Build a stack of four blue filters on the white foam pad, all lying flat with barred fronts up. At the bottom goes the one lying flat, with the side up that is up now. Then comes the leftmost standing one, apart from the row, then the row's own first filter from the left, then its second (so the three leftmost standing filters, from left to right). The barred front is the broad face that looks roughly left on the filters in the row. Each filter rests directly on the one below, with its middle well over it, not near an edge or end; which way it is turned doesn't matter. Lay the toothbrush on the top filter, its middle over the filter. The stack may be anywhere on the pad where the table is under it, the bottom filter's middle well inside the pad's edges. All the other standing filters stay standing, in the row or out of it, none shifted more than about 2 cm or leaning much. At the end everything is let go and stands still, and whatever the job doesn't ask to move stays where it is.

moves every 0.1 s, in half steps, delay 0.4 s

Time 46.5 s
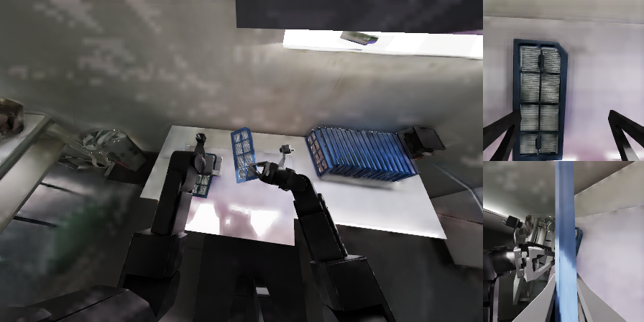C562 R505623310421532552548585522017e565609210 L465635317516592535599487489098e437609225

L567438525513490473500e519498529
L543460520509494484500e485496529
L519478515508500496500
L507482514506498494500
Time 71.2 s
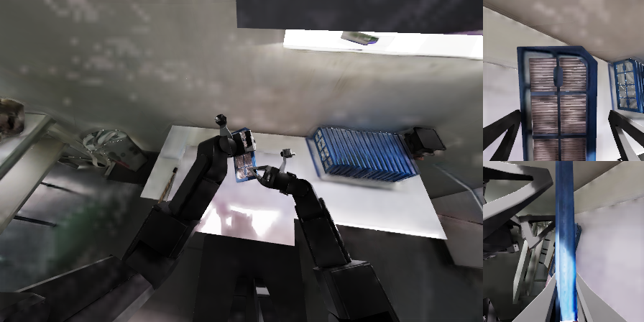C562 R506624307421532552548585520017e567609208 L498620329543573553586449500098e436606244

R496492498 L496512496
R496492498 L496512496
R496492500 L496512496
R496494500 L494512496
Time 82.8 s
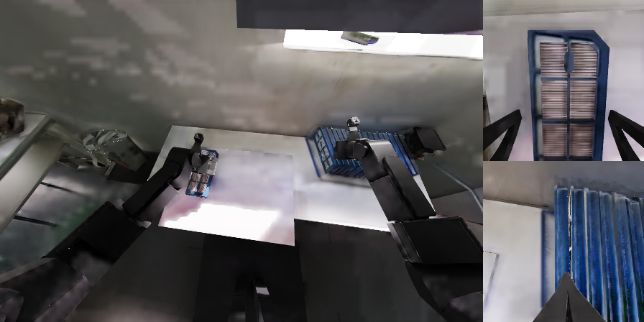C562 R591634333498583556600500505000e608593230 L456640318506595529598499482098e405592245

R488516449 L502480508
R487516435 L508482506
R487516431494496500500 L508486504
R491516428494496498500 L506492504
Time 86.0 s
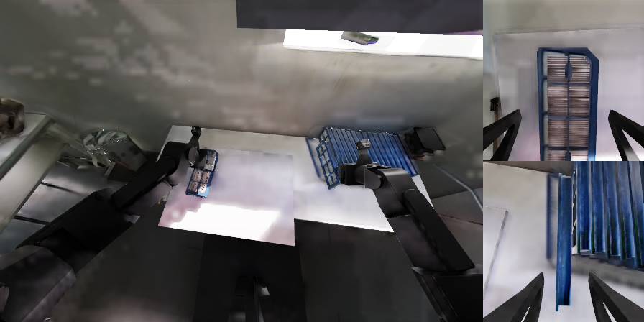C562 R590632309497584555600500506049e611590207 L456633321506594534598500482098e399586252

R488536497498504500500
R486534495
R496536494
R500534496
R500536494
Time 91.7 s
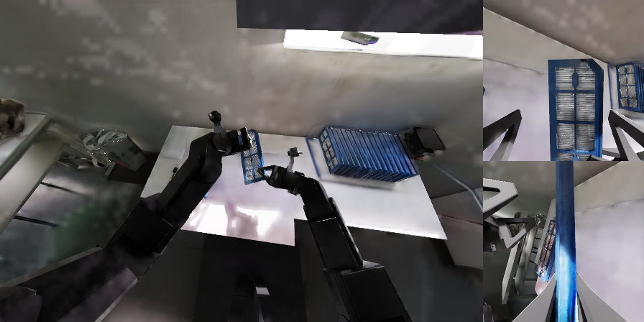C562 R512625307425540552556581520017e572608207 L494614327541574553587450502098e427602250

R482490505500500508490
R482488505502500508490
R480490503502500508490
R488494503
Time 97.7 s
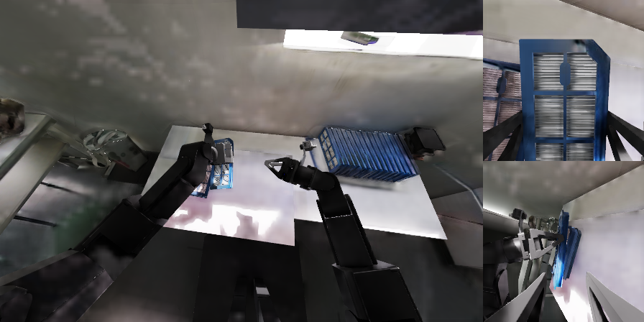C562 R519615308420531551547586520044e576607208 L476631323528587540596472495086e413596249

L452504502501508518490
L460510500499508516490
L460512500499506516490
L464516506499502514490
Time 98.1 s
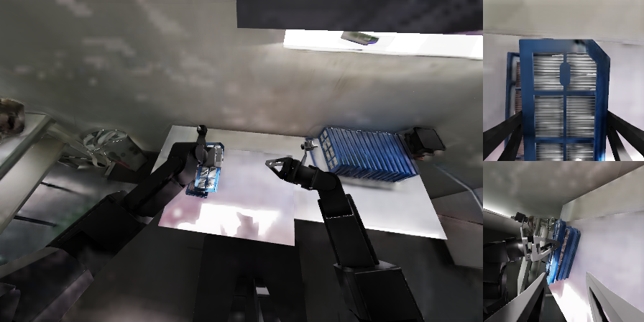C562 R519615308420532551547586520044e577607208 L465632321517592535598487488086e405591251

L476518505500502508490
L482518505500502506490
L482518501498500506490
L484518499
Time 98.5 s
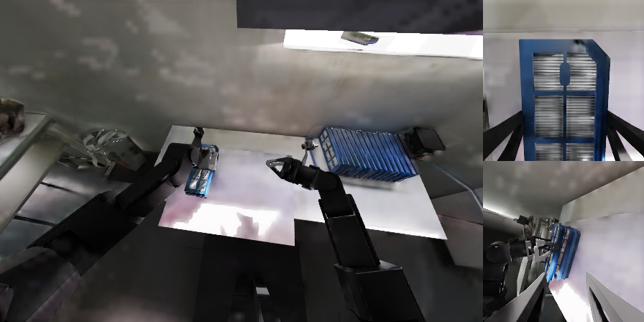C562 R520614308420532551547586521044e577607208 L459635320510594534598495483086e401588251

L488518499
L490518498
L492518498
L496512498
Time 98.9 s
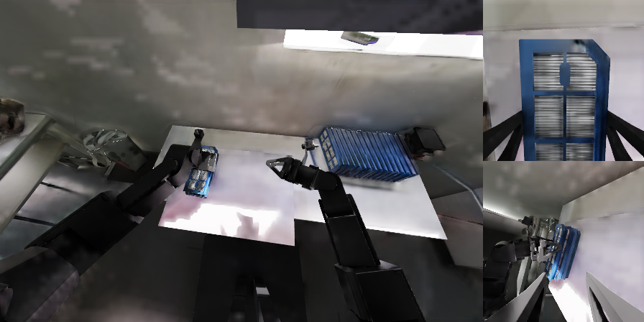C562 R520614308420532551547586521044e577607208 L458637321508594533598498482086e400587251

L498508496
L498506496
L498506496
L498506496
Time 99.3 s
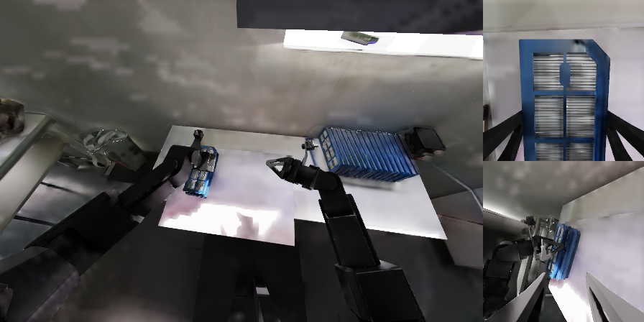C562 R520614308420532551547586521044e577607208 L457639322507594534598499482086e400587251

L498506496
L498506496
L500504496
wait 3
L500500498500500500515
L500500498500500500515
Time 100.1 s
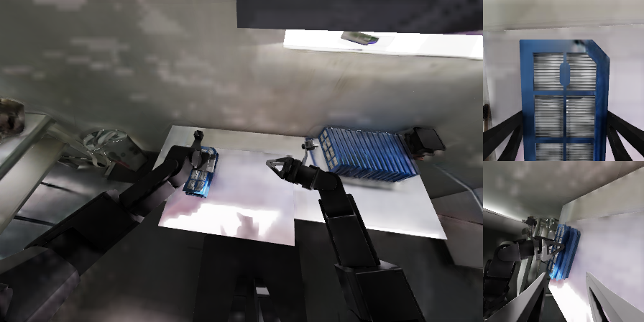C562 R520614308420532551547586521044e577607208 L456640322507594534598499482086e401587251

L500500498500500500512
hold
L500496502
L500496502
L500496502
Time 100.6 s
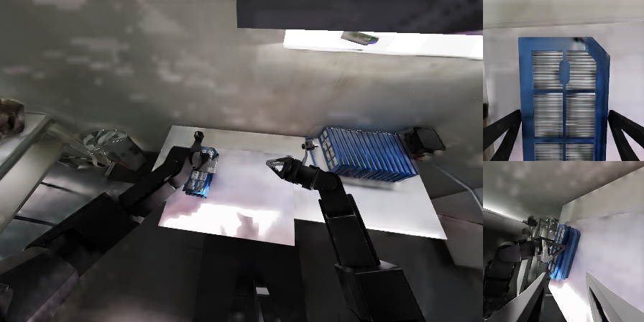C562 R520614308420532551547586521044e577607208 L456641321507594533598499482098e401587251

L500490502
L500486502
L500470504
L500452506
L488440503506502500500
L472434501508502502500
L452444490508504502480
L439456481510504498480
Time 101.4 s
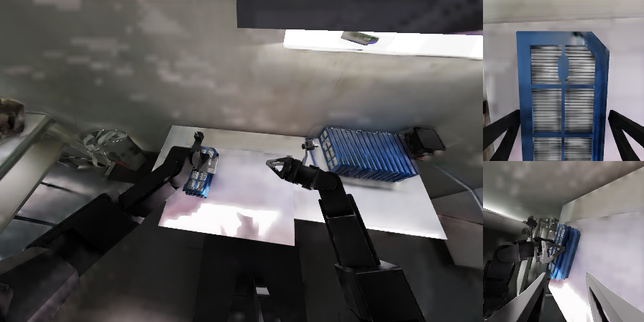C562 R520614308420532551547586521044e577607208 L457640320507595531598498482098e400587251

L447474474504502500490
L446488468502504502480
L449486472506506498480
L426492461504504502490
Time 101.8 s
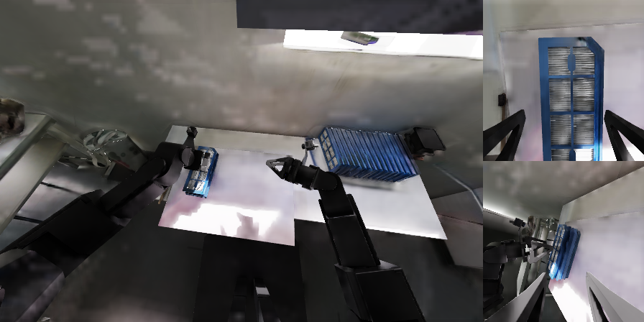C562 R520614308420532551547586521044e577607208 L452631318508594534598499480083e394582249

L451492476
L457496480502502500486
L453502478506506496486
L432510467502504504492
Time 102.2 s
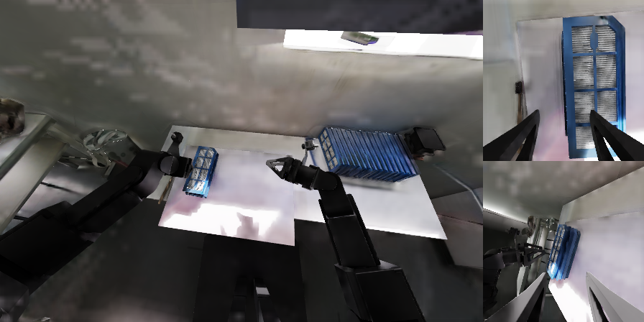C562 R520614308420532551547586521044e577607208 L441630312510593536597499477056e385575240

L435520471500502504494
L443532477502502500494
L443532479
L447530480498498506493
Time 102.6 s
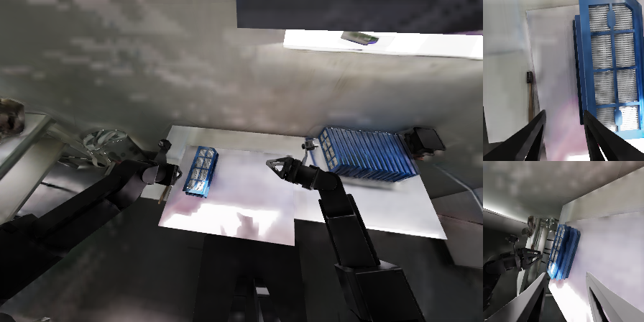C562 R520614308420532551547586521044e577607208 L433631306512592538596498473042e378568232

L458520490502500502493
L457522486
L458520490
L472508497502498502500
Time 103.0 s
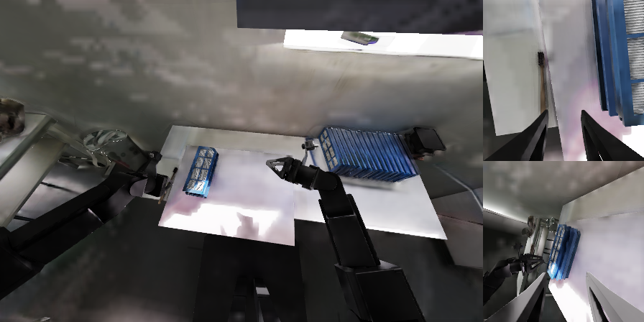C562 R520614308420532551547586521044e577607208 L424638301513591539596498471035e374562227

L476504497
L476504495
L476506497
L476506499500500502500
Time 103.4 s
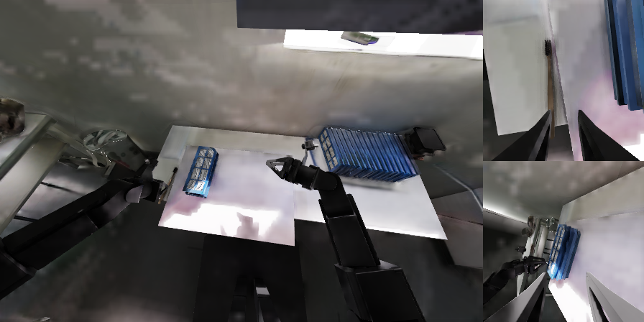C562 R520614308420532551547586521044e577607208 L419642299514591539596498471029e374560226

L478504499
L474504497
L478504497
L482500501
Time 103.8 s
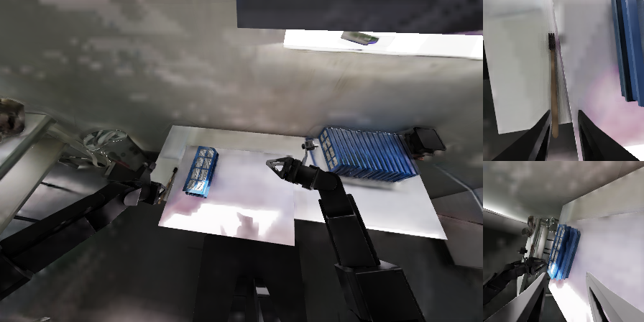C562 R520614308420532551547586521044e577607208 L417645297514591540595498470029e373559225

L488496503
L490494502
L490494502
L490494502
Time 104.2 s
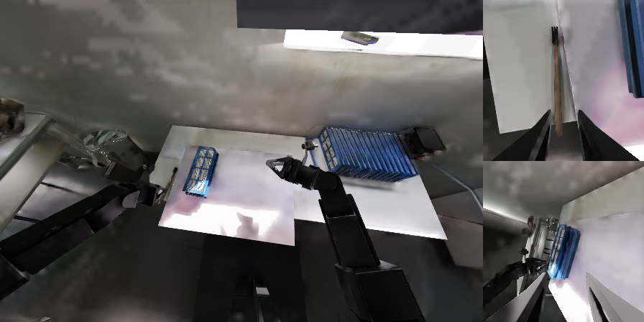C562 R520614308420532551547586521044e577607208 L415646296514591540595498470029e373559224

L490494504
L492494504
L494496502
L496496502
L498498500
hold
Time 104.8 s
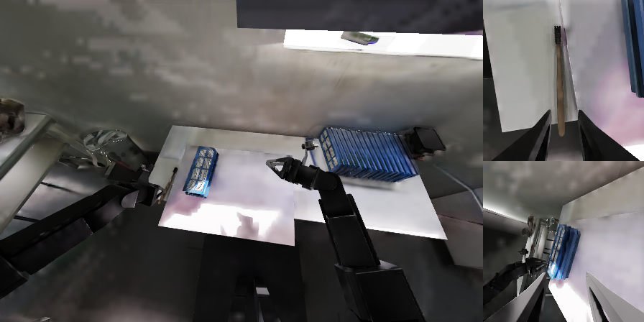C562 R520614308420532551547586521044e577607208 L415646296514591540595499470029e373558224

hold
L496514504500498500495
L494528510500496500495
L496526510
L513522511
L518524507
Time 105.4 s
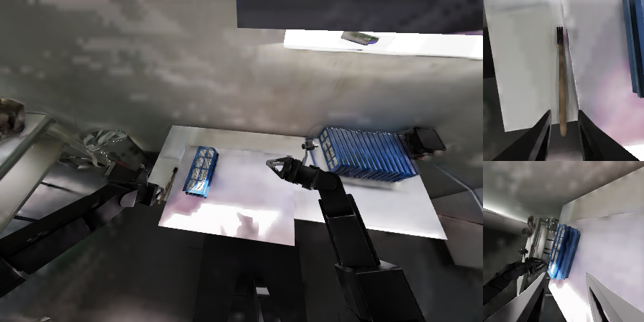C562 R520614308420532551547586521044e577607208 L414646297513591540595499470029e373558224

L516526507502498498500
L516522507
L518520507
L518518507
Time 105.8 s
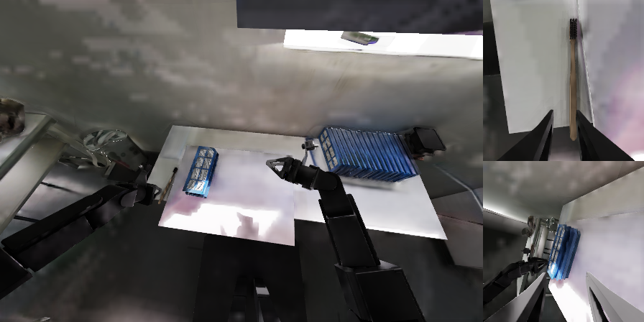C562 R520614308420532551547586521044e577607208 L410650297511591540596500473025e374560225

L518520505
L520518505
L520512505
L518506507
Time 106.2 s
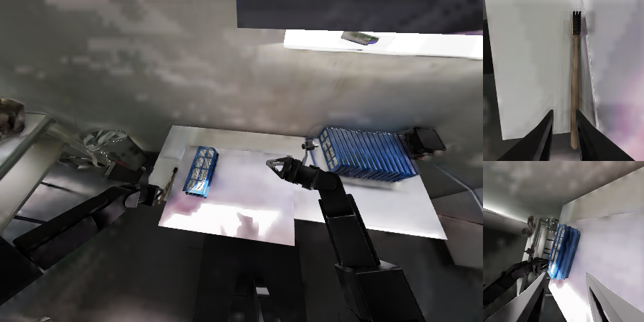C562 R520614308420532551547586521044e577607208 L410653298511591540597500474025e375563225

L518504507
L520504505
L520504505
L520504505
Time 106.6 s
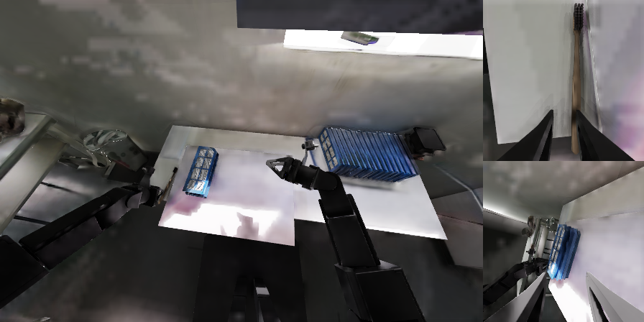C562 R520614308420532551547586521044e577607208 L410655298511591540597500474025e376564225

L518504503
L510504500
L506504498
L504504496
L504502496
L504502496
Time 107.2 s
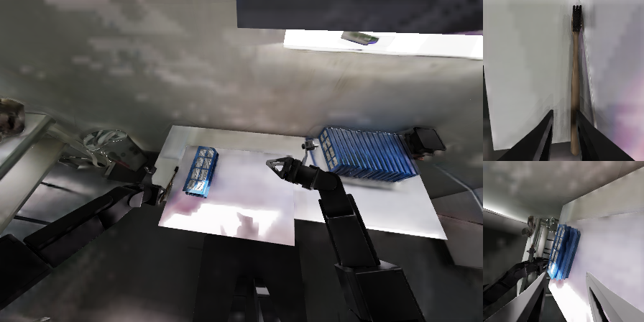C562 R520614308420532551547586521044e577607208 L412656299511591541597500474025e376565225

L504502496
L504494496
L504486496
L504486498498502500515
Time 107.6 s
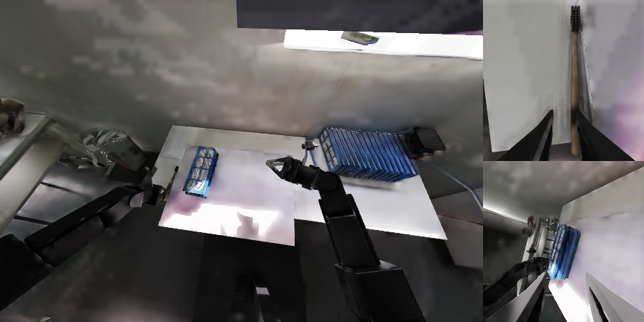C562 R520614308420532551547586521044e577607208 L412656299512590541596500474025e376565225

L502486502500502500515
L498486504502500500509
L498486504
L498486504
L500486504
L496492504
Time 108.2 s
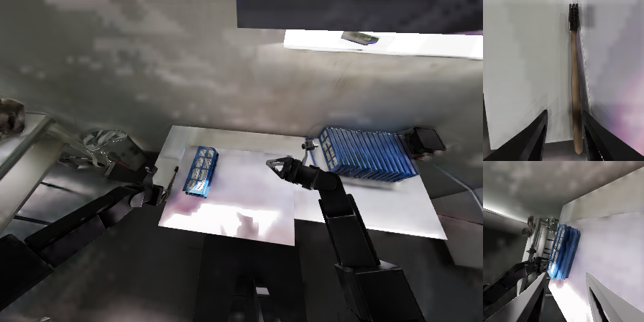C562 R520614308420532551547586521044e577607208 L412655298511591540597500474038e376565225

L494500502
L492506500
L492508502
L490508500
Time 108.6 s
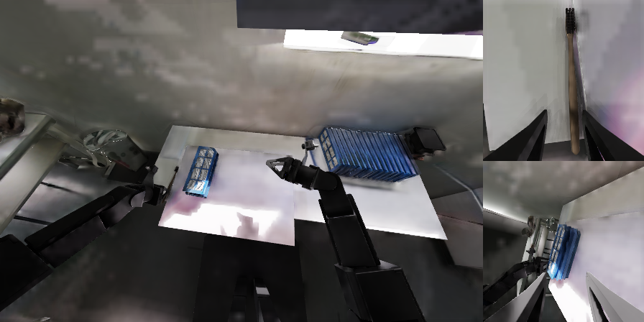C562 R520614308420532551547586521044e577607208 L413655299512591541596499473039e376565225

L492508498
L496506498
L496506498
L496504498
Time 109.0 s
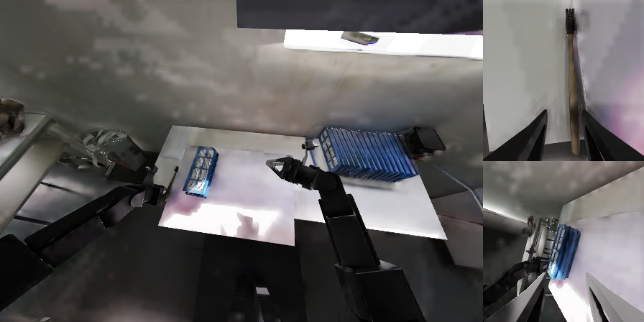C562 R520614308420532551547586521044e577607208 L413655299512591541596499473039e376565226

L496504498
L498504498
L498504498
hold
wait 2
